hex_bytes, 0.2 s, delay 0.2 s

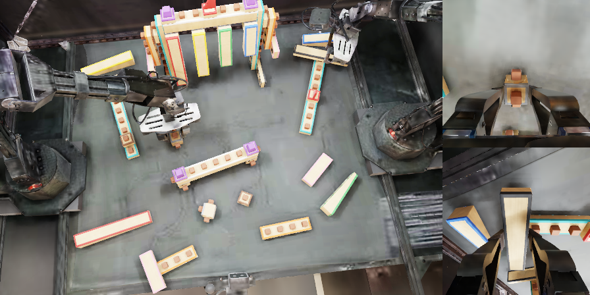R 296 862 577, -26 96 8, -25 1 -97, 31. L -139 887 335, -1 100 -2, 96 1 27, 31. Camera 910, -1 95 32, 100 1 0

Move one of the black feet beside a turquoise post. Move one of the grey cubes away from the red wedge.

7FF803805800800800FFF8017FE7FC800800800FFF
